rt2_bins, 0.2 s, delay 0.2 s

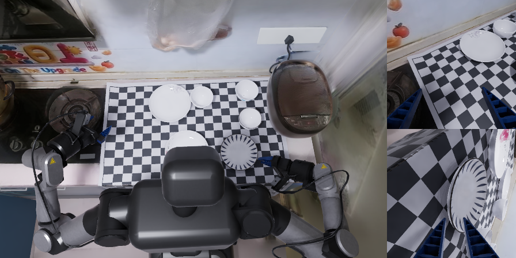R 216 -344 57, 39 67 -64, 35 53 77, 26. L 367 350 218, 72 -42 -55, -52 -86 -2, 88. Camera -46 -37 1206, 35 0 -94, -4 -100 -1

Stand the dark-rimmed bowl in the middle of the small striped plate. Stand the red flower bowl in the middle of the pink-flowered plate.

0 149 138 137 148 155 94 173 141 85 117 132 125 101 92
